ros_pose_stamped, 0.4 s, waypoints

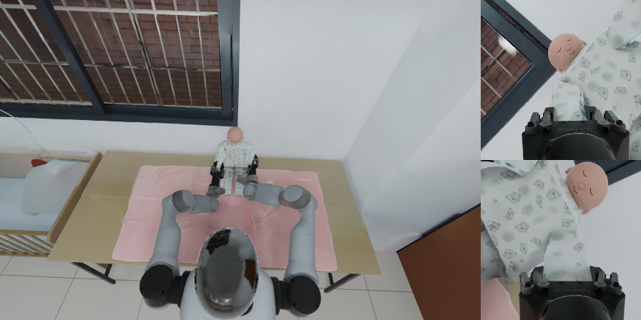R 809 -78 194, 98 -2 -20, 17 -40 90, 71. L 793 136 175, 98 -8 18, 8 -69 -72, 49. Camera -128 -20 1312, 64 2 -77, 5 -100 2
right_pose: {position: {x: 0.8091, y: -0.0782, z: 0.1940}, orientation: {x: 0.651, y: 0.419, z: 0.524, w: 0.355}}
right_gripper: {position: 0.0707}
left_pose: {position: {x: 0.7926, y: 0.1356, z: 0.1750}, orientation: {x: -0.579, y: 0.277, z: -0.715, w: 0.277}}
left_gripper: {position: 0.0485}

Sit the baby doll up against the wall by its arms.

right_pose: {position: {x: 0.8106, y: -0.0763, z: 0.1835}, orientation: {x: 0.649, y: 0.418, z: 0.526, w: 0.356}}
right_gripper: {position: 0.0301}
left_pose: {position: {x: 0.7944, y: 0.1347, z: 0.1665}, orientation: {x: -0.579, y: 0.277, z: -0.715, w: 0.276}}
left_gripper: {position: 0.0069}
